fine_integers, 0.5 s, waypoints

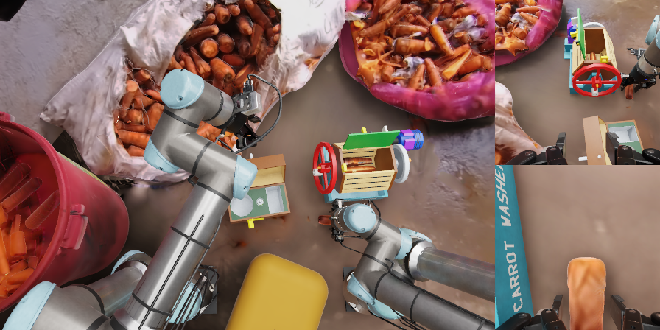R 234 -202 15, 5 0 -100, -100 8 -5, 56. L 441 74 397, 3 -50 -86, -100 -7 0, 48. Camera 136 112 1256, 24 -1 -97, -2 -100 1
23441,-20235,1490,-21078,22787,-602,5592,44148,7450,39654,19934,-18641,5356,4839

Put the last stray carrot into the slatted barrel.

23470,-20242,1551,-21036,22750,-517,1370,44147,7447,39654,19912,-18660,5369,4826
